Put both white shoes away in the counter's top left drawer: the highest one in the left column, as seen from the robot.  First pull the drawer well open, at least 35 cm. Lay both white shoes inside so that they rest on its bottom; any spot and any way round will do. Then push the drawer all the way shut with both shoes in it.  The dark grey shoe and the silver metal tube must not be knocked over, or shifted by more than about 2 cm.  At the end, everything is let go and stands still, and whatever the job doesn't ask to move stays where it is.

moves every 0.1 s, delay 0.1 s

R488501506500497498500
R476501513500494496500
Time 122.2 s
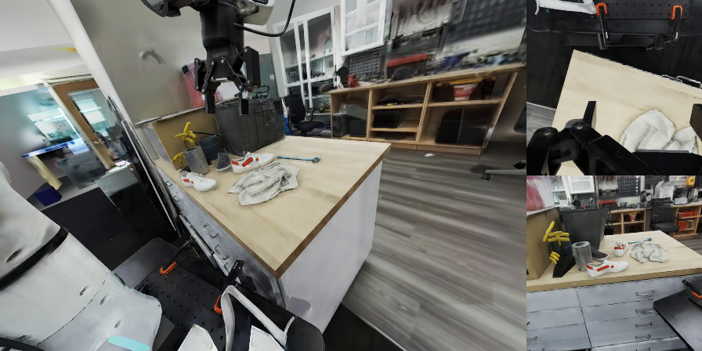C528 R477513341476595482416488553087e411423269

R463502519500491494500
R455502522500490492500
R453502520501491492500
R454501518502491491500
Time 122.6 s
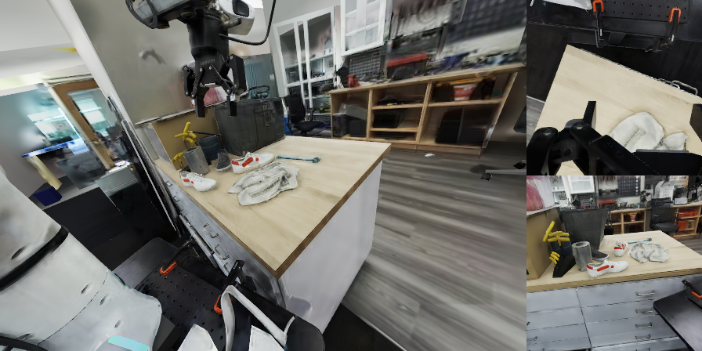C528 R466514348482596478411493544087e409423268

R455501517502491491500
R455502517502491491500
R464502512502493493500
R464502513503493493500
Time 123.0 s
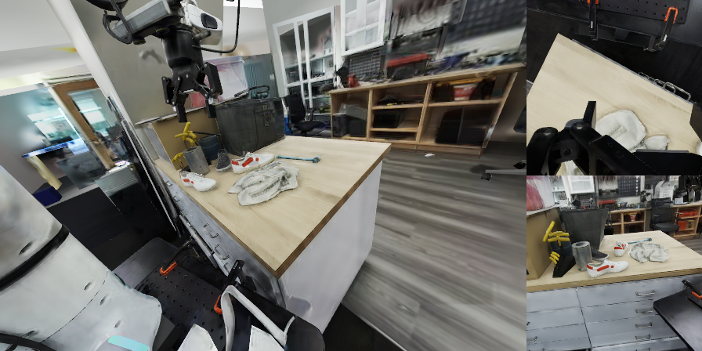C528 R454514354491597477406500534087e406424265

R463502514503493493500
R459502517503492493500
R465502514503494494500
R463502515503494494500
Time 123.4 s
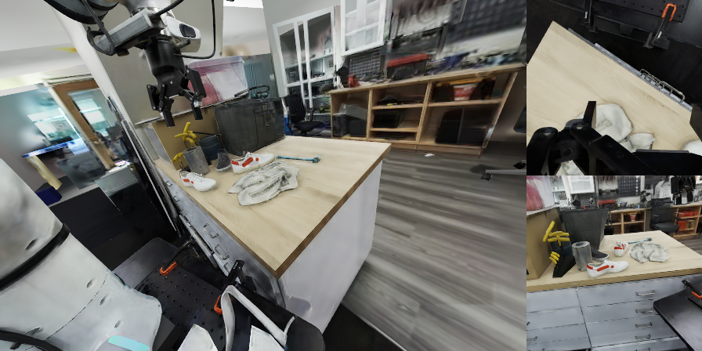C528 R442515360501597478403506525087e405424263

R462502515503493494500
R457502518503492493500
R464502514503494495500
R463502515503494495500
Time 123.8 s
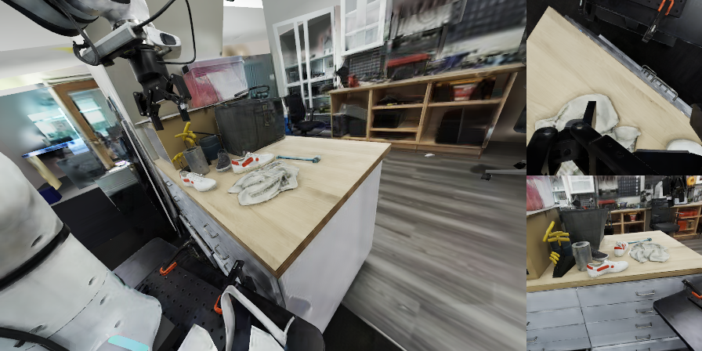C528 R432515365508597479402512517087e404425263

R463503517503493495500
R459504520503492494500
R465504517503494495500
R464504519502494495500
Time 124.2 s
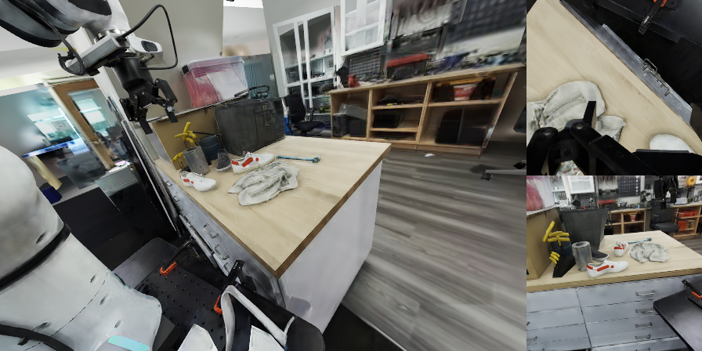C528 R422516369515597483402517509087e403425264

R464503521502493494500
R460503525503492493500
R467502522502493494500
R467502523502493493500
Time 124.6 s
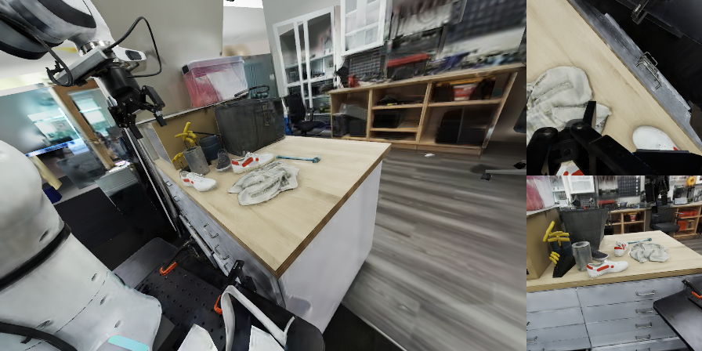C528 R410517374521597487402521502087e403424266

R467502524502492492500
R463503527503491491500
R468503523503493493500
R466505524503492493500
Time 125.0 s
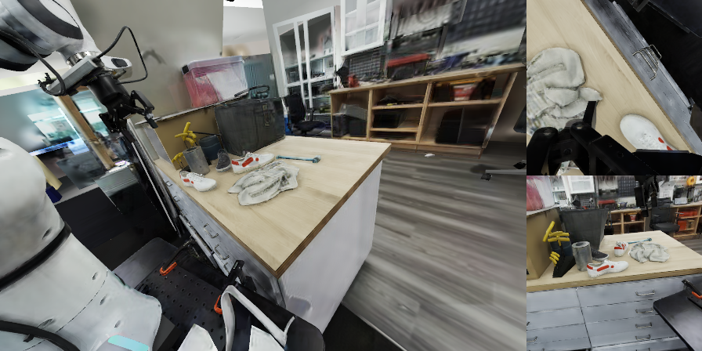C528 R400518380529595491404528494087e402423271

R466505525503492492500
R462506527503491491500
R467506523503493493500
R465507524503492493500
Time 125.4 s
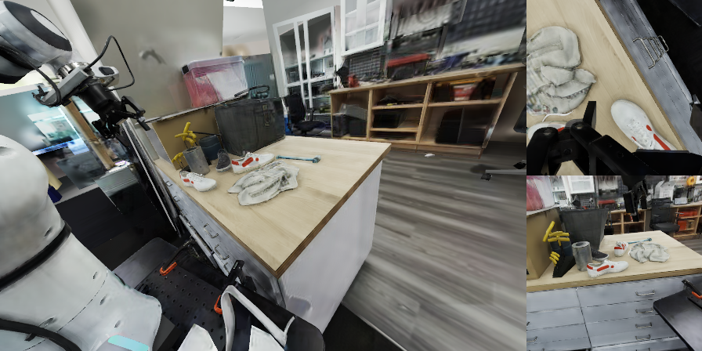C528 R389520386537593497408536486087e402423279

R464508526504492493500
R460509528504491492500
R465508524503493493500
R464510524504492493500
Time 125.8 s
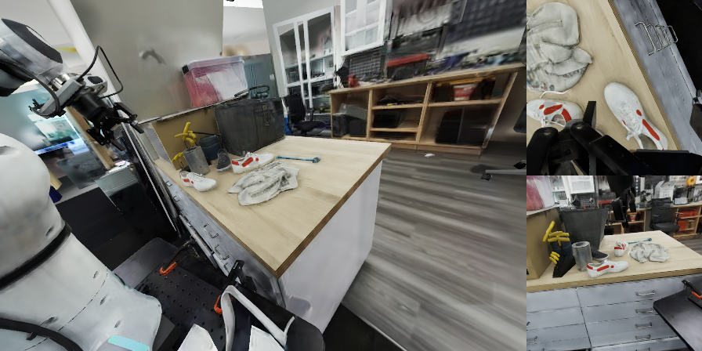C528 R380522391543590504412543480087e402423286

R464512525504492492500
R460513526505491491500
R465511522504493493500
R465513521503493493500
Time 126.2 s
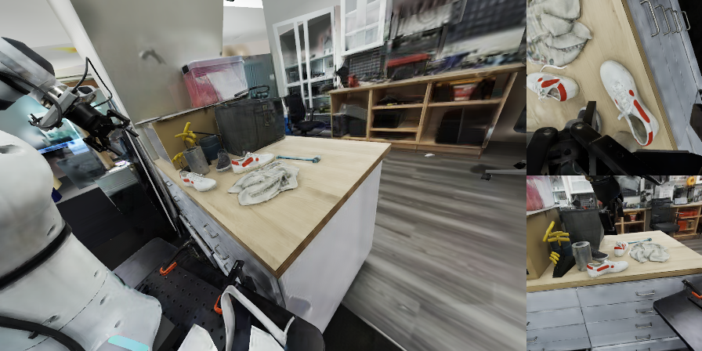C528 R370526397549586513418551473087e402424297

R466513522504493491500
R462515524505492490500
R467513519504494492500
R466516520504493492500
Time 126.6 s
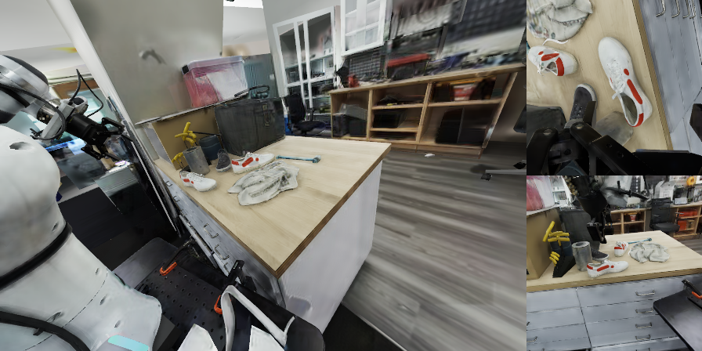C528 R360531403554581522425558469087e401428309

R467517522505493490500
R464518524507492489500
R469516519505494491500
R469519519506494491500
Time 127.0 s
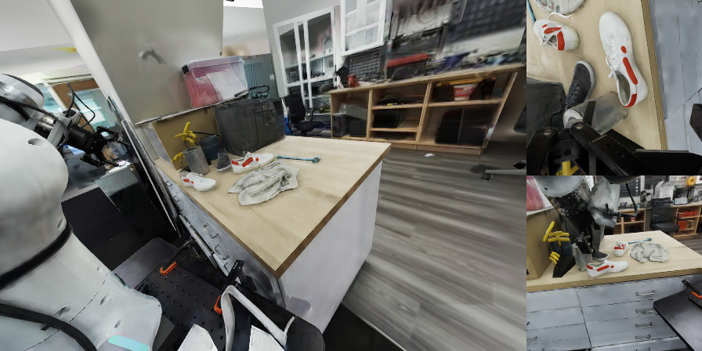C528 R350536407558575532434566465087e397433320

R470521522507493490500
R468523524509492489500
R475519519507495491500
R473521518507495491500
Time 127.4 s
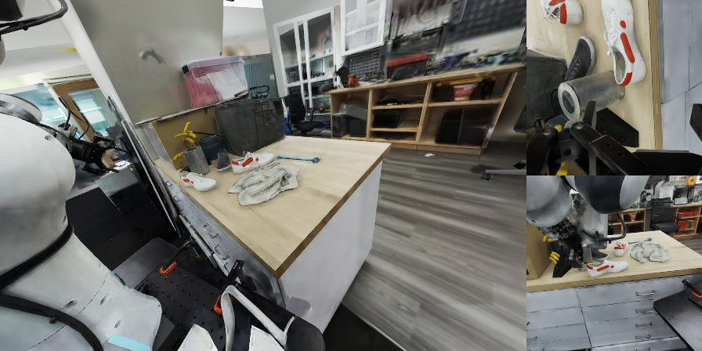C528 R342543412561567542443574464087e391441328

R472521521509494490500
R468523524511492489500
R475518518508494491500
R475522517509494491500
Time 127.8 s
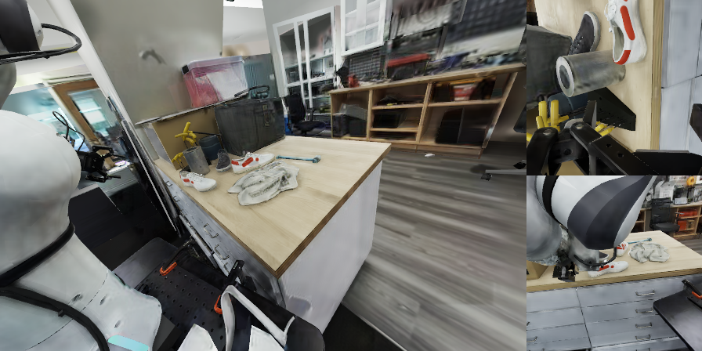C528 R333549417562559552452581466087e384449334

R475522520510494491500
R471525523511492490500
R477521518509495492500
R477525517510495492500
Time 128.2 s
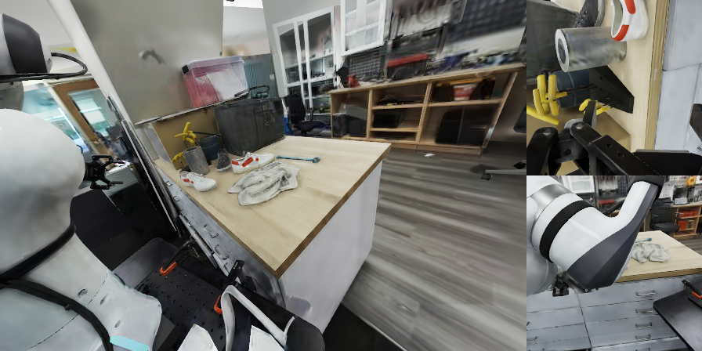C528 R325558422561549563462587469087e375458337

R478527519511494492500
R476531521512492491500
R481526517510494492500
R482530516510495492500
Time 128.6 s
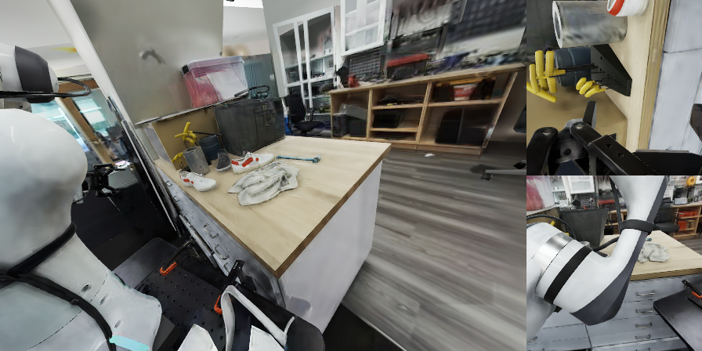C528 R320566426558540571470592473087e369467339

R483532517510494492500
R483536519511493492500
R487530516510495494500
R490533515510495494500
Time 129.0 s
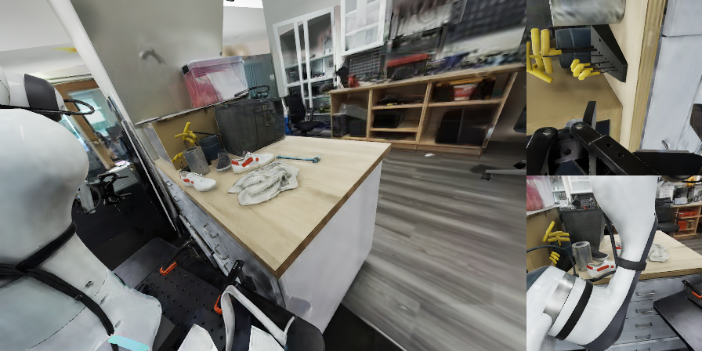C528 R316576430555530578478595478087e362478340

R492535515510495494500
R493539516510494494500
R494533513508495495500
R495536512508495495500
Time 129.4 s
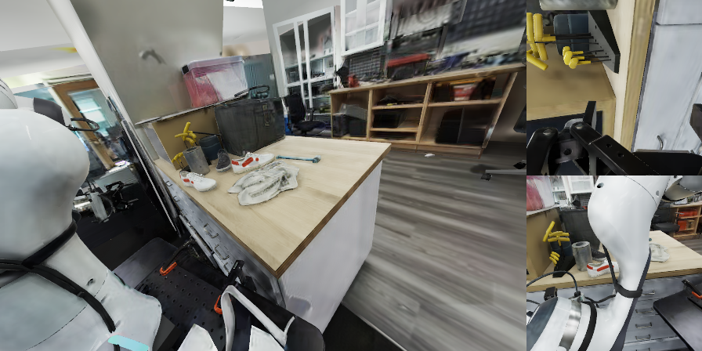C528 R315587433552522583485597484087e358489340

R496537512508495495500
R497541513508494495500
R497535511507495496500
R500537514507494496500
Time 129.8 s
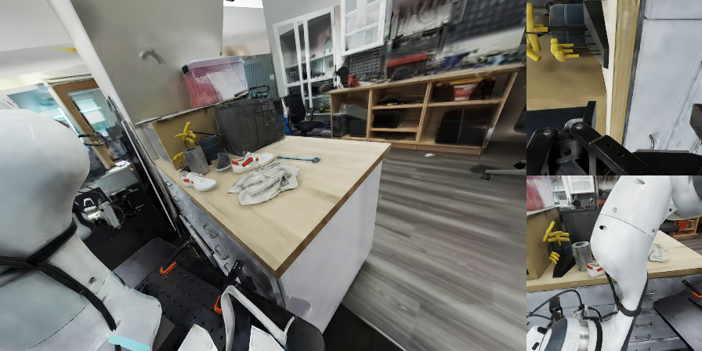C528 R316600435549514586491599489087e356502339

R502537518507494497500
R504540522507493497500
R503533519506495498500
R510527523505495498500
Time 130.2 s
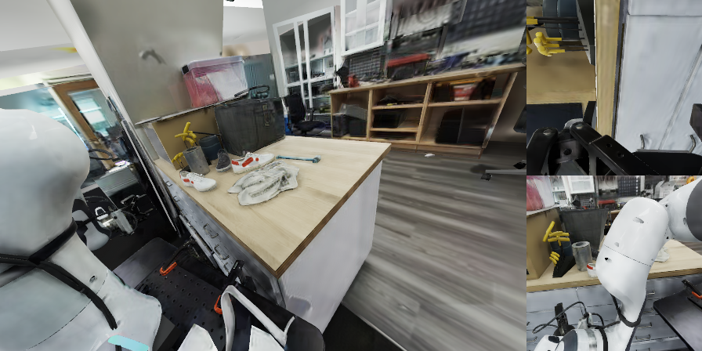C528 R319610440545509589495600493087e356513338

R515520527504496498500
R519516531504496499500
R516512527503497500500
R517509525
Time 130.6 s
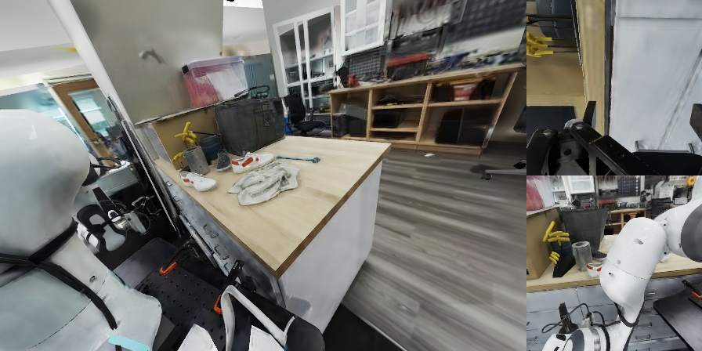C528 R325615447543505590497600496087e358519339

R515506521
R514504519
R513503517
R511503515
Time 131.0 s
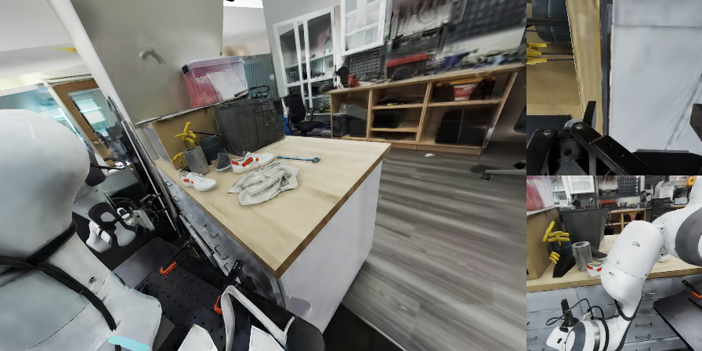C528 R329615451543504590497600497087e360521340

R509503513
R507503511
R506503510
R506503510
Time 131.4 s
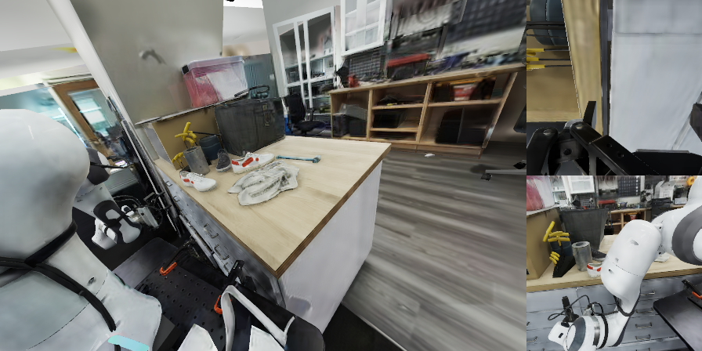C528 R332615454543504590497600497087e361521342

R507503510
R505503509
R503503507
R501503505
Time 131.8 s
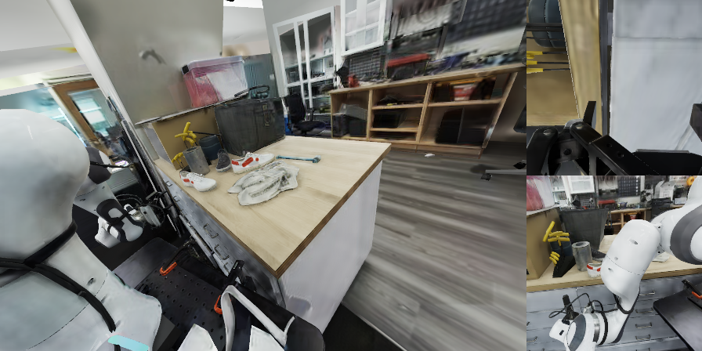C528 R333615456543504590497600497087e362521342

R500503504
R500503503
R500502503
R501502502
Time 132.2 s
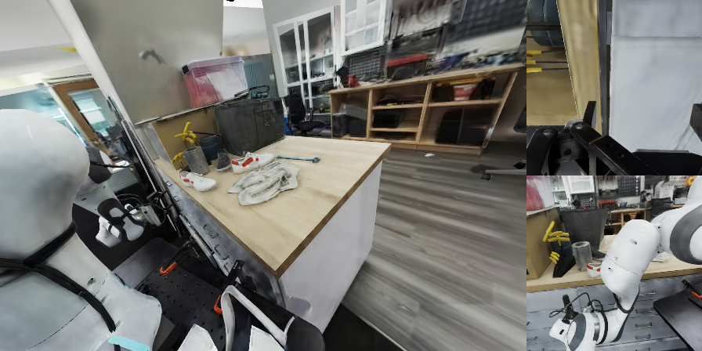C528 R333616456542504591497600497087e362521342

hold
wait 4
R504501503
R508503507
R512505511
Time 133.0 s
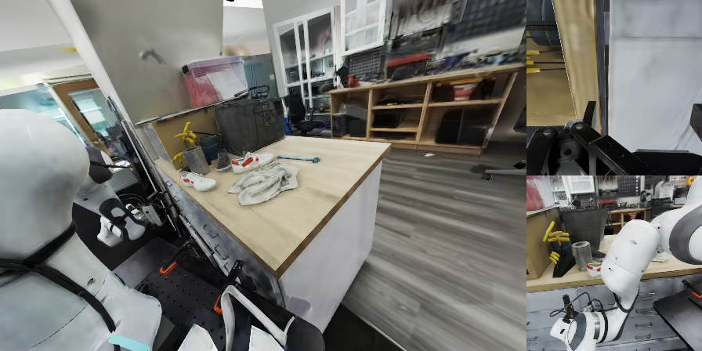C528 R334616457541504591496600497087e363522343

R514506513
R515507514
R515507513
R513506512
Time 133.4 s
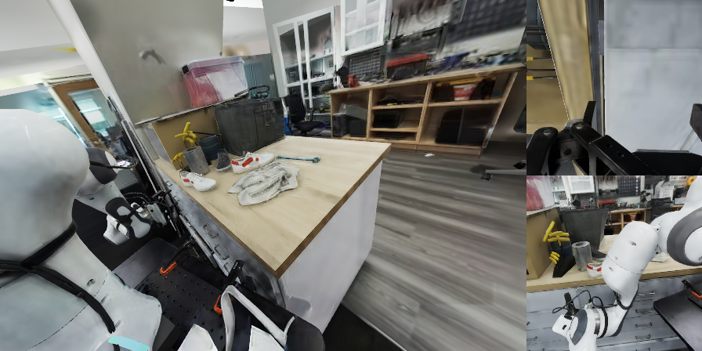C528 R338618461541505591496600497087e365523344

R512505512
R510503510
R509502510
R508501509
